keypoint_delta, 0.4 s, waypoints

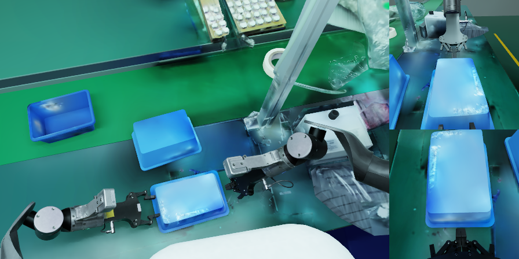R 99 784 204, -62 77 -16, -25 0 97, 0. L -117 791 150, 86 46 23, 26 1 -97, 44. Camera 833, 0 90 44, 100 0 0

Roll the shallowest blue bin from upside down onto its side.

R500500500500500500500500500 L507500501501499497499499505
